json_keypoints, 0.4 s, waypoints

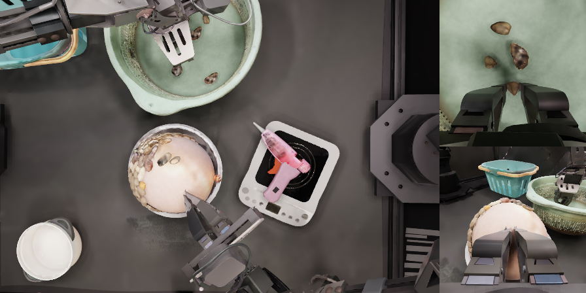R -81 -36 136, 72 66 -22, 68 -73 1, 2. L 221 8 16, 4 -3 -100, -92 -40 -2, 14. Camera 22 -132 689, -3 8 -100, 0 -100 -8
{"right": {"points": [-167.5, -116.0, 162.4, -88.9, -28.4, 136.1, -74.0, -44.5, 136.3]}, "left": {"points": [216.5, 11.6, 136.1, 205.9, 1.1, 15.9, 236.7, 14.4, 16.7]}}

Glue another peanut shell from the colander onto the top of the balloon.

{"right": {"points": [-167.3, -116.2, 163.3, -88.7, -28.8, 137.0, -74.0, -44.6, 137.2]}, "left": {"points": [215.9, 12.2, 161.4, 208.0, 3.3, 41.2, 233.1, 14.0, 41.9]}}
